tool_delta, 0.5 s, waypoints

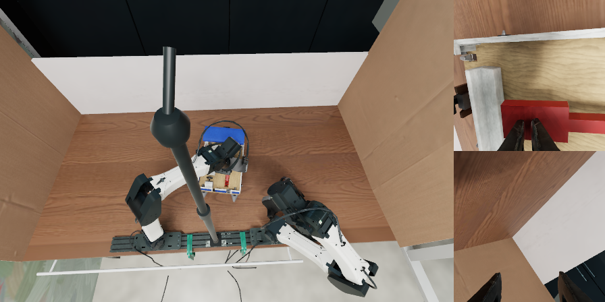R 223 729 300, 14 60 79, -65 -54 53, 42. L 12 838 449, 23 86 46, -16 50 -85, 9. Camera 1010, 0 86 52, 100 0 0

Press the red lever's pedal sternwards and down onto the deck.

R500500500500500500499 L496474543498501501499
